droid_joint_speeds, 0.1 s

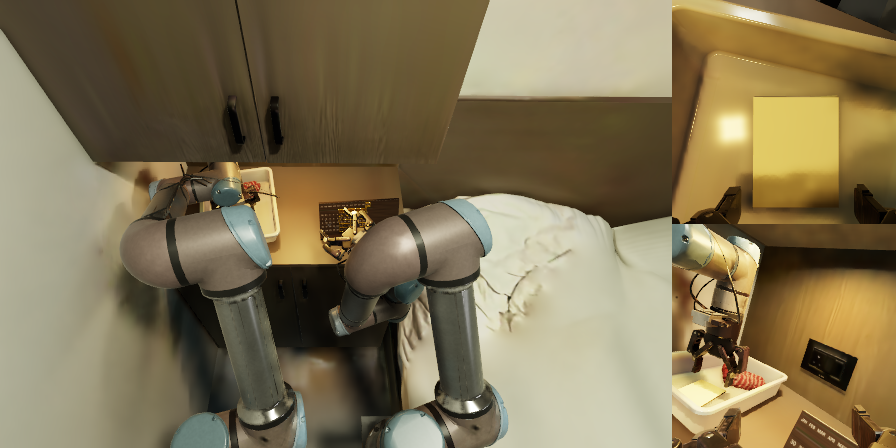R joints -70 -129 -134 73 108 161, 564 -59 168, 78 61 -16, 62 -73 28, 88. L joints -75 -126 -87 -58 90 -8, 687 248 33, 0 0 -100, -39 92 1, 88. Camera -87 -41 1088, 57 -2 -82, -2 -100 2

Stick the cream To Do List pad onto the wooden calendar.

[0.00, 0.00, 0.00, 0.00, 0.00, 0.00, 0.00, 0.00, -0.04, -0.02, 0.06, 0.00, 0.00, 0.00]
